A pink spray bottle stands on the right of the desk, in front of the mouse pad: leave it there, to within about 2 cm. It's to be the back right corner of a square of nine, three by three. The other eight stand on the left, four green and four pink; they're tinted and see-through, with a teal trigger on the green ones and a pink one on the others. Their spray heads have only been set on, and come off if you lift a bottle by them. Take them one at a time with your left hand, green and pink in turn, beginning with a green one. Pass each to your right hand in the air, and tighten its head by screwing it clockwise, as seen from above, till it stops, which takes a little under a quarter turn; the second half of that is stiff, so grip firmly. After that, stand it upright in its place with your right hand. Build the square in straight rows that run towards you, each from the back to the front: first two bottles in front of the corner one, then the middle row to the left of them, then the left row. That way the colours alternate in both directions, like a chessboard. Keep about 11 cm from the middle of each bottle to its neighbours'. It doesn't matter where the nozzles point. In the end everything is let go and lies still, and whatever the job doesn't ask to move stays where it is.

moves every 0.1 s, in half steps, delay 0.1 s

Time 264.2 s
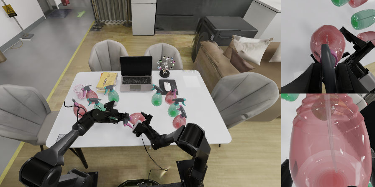C549 R496692361451530582554436555083 L478669348557572538581444483016

L500500498502504502523
L500500498500502502523
L500500498496496498517
R512494511 L504492504485478483500
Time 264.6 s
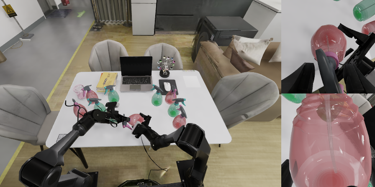C549 R493692359448532579550436558083 L477671346555575536583455467037

R515494513502506500490 L504490506483474481500
R513496513502506500490 L504490506485476481500
R514498511502506500490 L502492506487478485500
R510500508 L492482500490482490500
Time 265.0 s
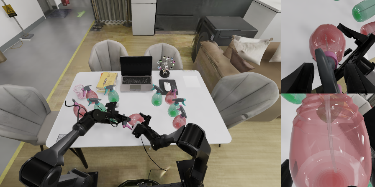C549 R494692360449531580552436557083 L478670346556574536583450473037

R506500506 L482474493492486492500
R504500502 L467456482496492496500
L455442472
L465454478
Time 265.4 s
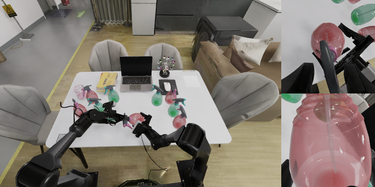C549 R495692360450531581552436556083 L474665344557573537582447478037

R516502511496512508490 L465464486500494502512
R531502523491524516490 L460470492504492504512
R545500532487534523490 L456484508510488510507
R548502536487538527490 L455498522517486515500
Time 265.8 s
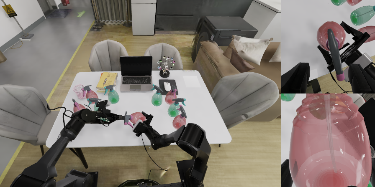C549 R499692363457530585561441552083 L468659342555573541584450477049

R548500536487538529490 L454518536521484521513
R546500536489538530490 L450532548525480523512
R548500534491540530490 L448540552527478523520
R548502534491540530490 L449540554527478523515
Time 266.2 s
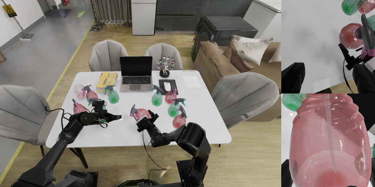C549 R507691369472530591580454539083 L460664347542574553591464478067

R548502534493540528490 L451538556529478521522
R549502532493538528490 L451536558531480519515
R549504530495538528490 L449540560533480520508
R551504530495538528490 L449544562533482520500
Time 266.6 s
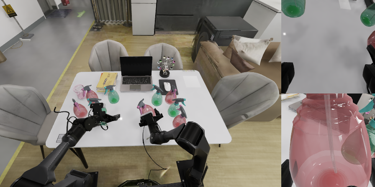C549 R516691374490530595593468520083 L453671354529569567596477483089

R551506530497538526490 L447544560533484518500
R549506528497538526490 L447540560533486516500
R549510526499538526490 L443534555535488514500
R549512526499538526490 L441530555535490514500
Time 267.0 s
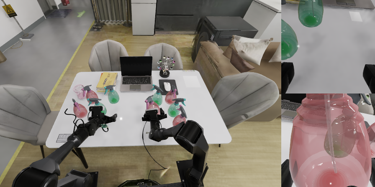C549 R526691378508531595598483497083 L445680360516562577599488489089

R549516528499538524490 L446524550536496512500
R549518528501536524490 L452522546536500510500
R541542526501530520490 L454516542536502506500
R531560523501524516490 L460510538534504504500
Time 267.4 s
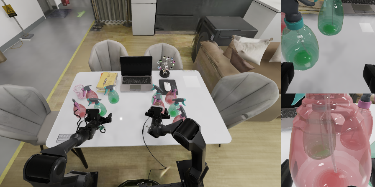C549 R535694383526533591596496474083 L434688366508552585600497492089

R517560519502516510490 L475500529528506501500
R503548512500506506490 L479498527526508501500
R498532506 L479498523526508499500
R496522504 L481498521526508497500
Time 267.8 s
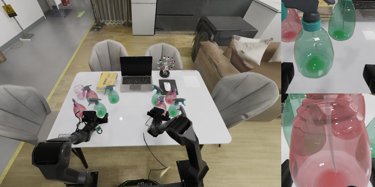C549 R538704384532535588594500465083 L427692370507544590600500492089

R494512506 L493490516522508497500
R494504506504496498490 L497486514520510497500
R494500506506496498490 L497486514518510497500
R494498506506496496490 L497488512518510497500
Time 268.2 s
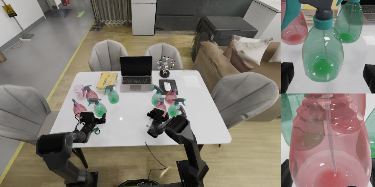C549 R538706384532536587594500465083 L423694372507539592600501492089

R494496506506496496490 L501486512518510497500
R494494506506496496490 L501484512518508497500
R496496506506496496490 L501484512518508497500
R496498506506496496490 L501482512518508497500
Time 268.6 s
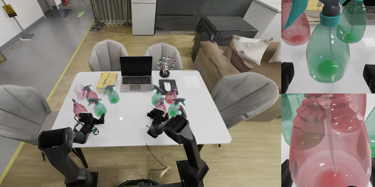C549 R538707384532536588594501465083 L421696372508537593600501491089

R496496504504496496490 L508478510518508497500
R496496504504496496490 L512474509516508497500
R496496504504496496490 L514472507514508497500
R496496504504496496490 L514474507514508497500
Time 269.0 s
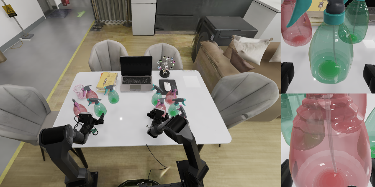C549 R538707384532535588594501465083 L420697373508535593600502490089

R496496504502496496490 L516474507514508495500
R498496502 L516474507514508495500
L512478505510506496500
L508486502506504496500
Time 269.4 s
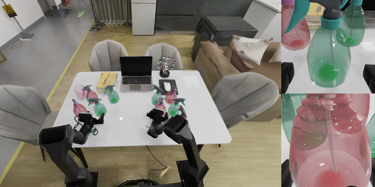C549 R537707385531534589594500467083 L422695373512531594599502487089

R502496500 L502492502
R502496500 L500494502
R502496500 L500496502
R502496500
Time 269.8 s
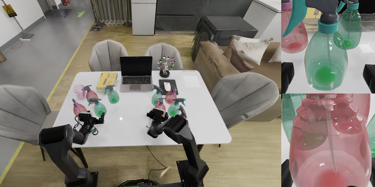C549 R537707385531534589594500467083 L422694374513530595599501487089

R502496500
R502496500
R502496500502500500514 L499518524
R502496500502500500508 L500538546504498502500
R502496500502500500506 L500544552
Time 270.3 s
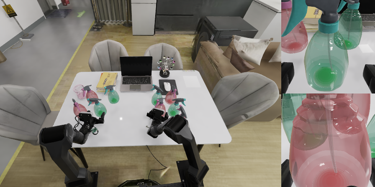C549 R537707385530534589595500467089 L422697376513530595599500487089

R504498500 L500542554504496504500
R504498500 L504538554
R502490494 L506528548
R500482490 L504520536
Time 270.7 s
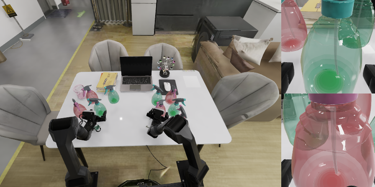C549 R537707385530534589595500468089 L422705385511529595599500489089

R493458480 L503508524
R485436467 L503502516
R482424459 L504496510
R480422455 L504492506
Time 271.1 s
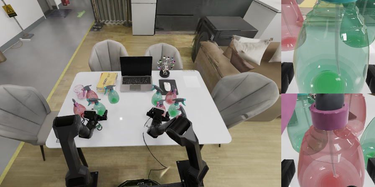C549 R535698382530533589594502467089 L422707387511530595599500489089

R488440465 L502490504
R489452469 L502490504
R489456473 L502492504
R495468482 L502492504
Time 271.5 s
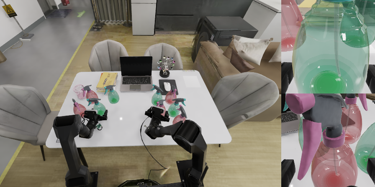C549 R533689377530535589594503467089 L422707387511529595599501489089

R498480490 L500494502
R500488496502502494500 L500496502502500500477
R500490498502502494500 L500496502502500500477
R500490500504500494500 L500496500502500498482
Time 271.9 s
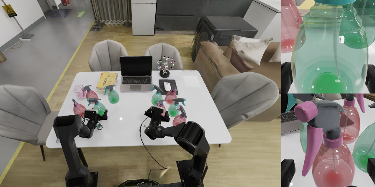C549 R533688375530536588594502467089 L422707388510529595599502489084

R498488500504500496500 L500498500502500498483
R500488502504500496500 L500498500502500500483
R502488502504502496500
R502490502504502496500 L500484500
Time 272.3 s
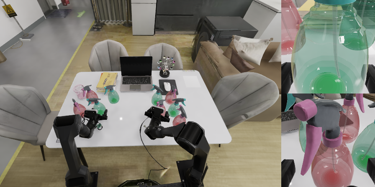C549 R533688375530536588594501467089 L422706388511528596599502488084

R502488502506502498500 L500466500
R496482496498488498500 L520458491498502494490
R486476489492474498500 L541462482496504490490
R475478481484460497500 L561484469495506484490
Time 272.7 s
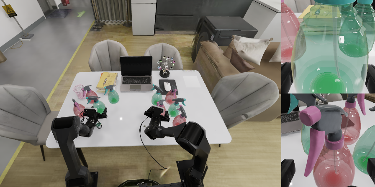C549 R532683375528534590596501470089 L425699388512525596599501487084

R459496474474450499500 L570504459491506482490
R443516471466442502500 L570516455491508482490
R429530467460434506500 L570512453495508484490
R422534462460430508500 L572504453497510486490
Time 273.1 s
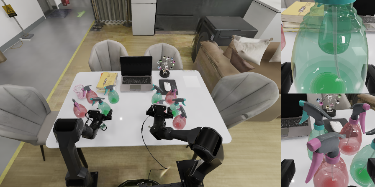C549 R532675372514536592599496486089 L437700382519528594598492483084

R418534458462428508500 L572496453497512488490
R414530454464426508500 L570482457498516490490
R410528450465424510500 L568472459500520494490
R408524444467422511500 L568464461500524498490
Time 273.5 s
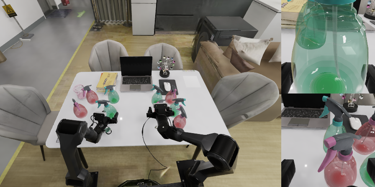C549 R527672370491543590599496511089 L448697376528525593596488475084

R407522440469422511500 L570464461500526502490
R407518434469420511500 L572470457498528504490
R407514430471420511500 L572476453496530504490
R409510424474420509491 L570482451494528502490
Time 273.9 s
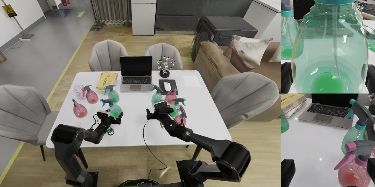C549 R521669367467546583593498538089 L459688371540522589592490461084

R411504422475420511491 L570486449494528502490
R413492424479420513494 L570486449496528502490
R411478424483420519500 L566484451496526504490
R409464422485418523500 L564482451496526504490
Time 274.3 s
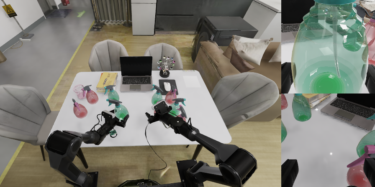C549 R518668363450550571580494560081 L471682364554520582584491447084

R410458416487416523500 L562482451498526506490
R412454410489414524500 L560482453498526504490
R418452406489416524500 L560480455500524504490
R428462413485432525500 L539490472498516504490
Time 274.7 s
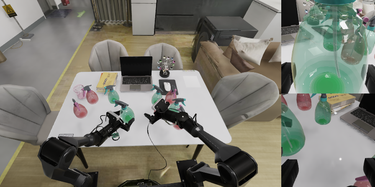C549 R514662360434548558561490578081 L481677357565520574576493435084

R434464413483434525500 L535490476498514504490
R438464413483436525500 L533490477498514504490
R438462413483434527500 L535490476498514504490
R442468417479442527500 L523498483496510504490
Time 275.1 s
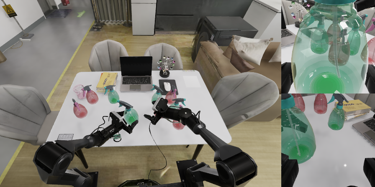C549 R511658357426547548547486587081 L487673352571519568570496429084

R444470419479446527500 L519502487496506502490
R448468420479450527500 L517502489496506502490
R448466420479450529500 L516502491496506502490
R450468420477450529500 L514502493496504502490
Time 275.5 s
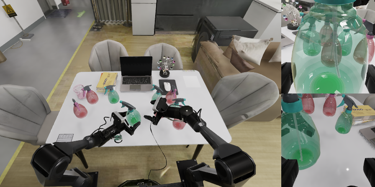C549 R510657356422547542539483590081 L489671350574518565567496426084

R452468420477450529500 L514502493496504504490
R452466420477452529500 L514504493496504504490
R452464420477452529500 L512504493496504504490
R454466422475454529500 L510506494
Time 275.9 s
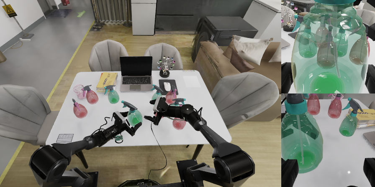C549 R510655355420546538533482592081 L492669348576518563564497424084

R455468424475456529500 L506508498
R455472424473460529500 L504510502
R457472426473462529500 L502512504
R457472426473462529500 L500512504
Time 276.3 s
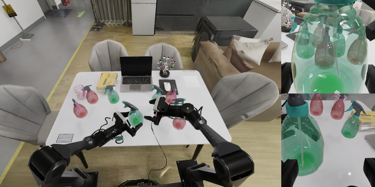C549 R509655354419546536531481593081 L493669348576518562564498423084

R457472426473462529500 L500512504
R457470426475464529500 L500514504
R461470428477466527500 L500512504
R467474432481468521500 L500510502
